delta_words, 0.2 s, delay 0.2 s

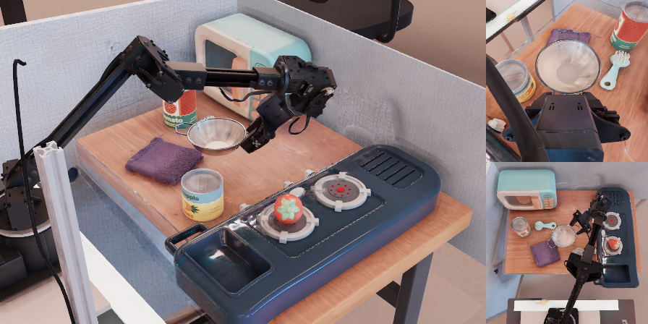R 12 563 867, -68 71 19, 27 0 96, 37. Camera 648, 0 58 82, 100 0 0

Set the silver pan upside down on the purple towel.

R left 5 up 8 away 2 tipnear 1 tipright 3 close 3
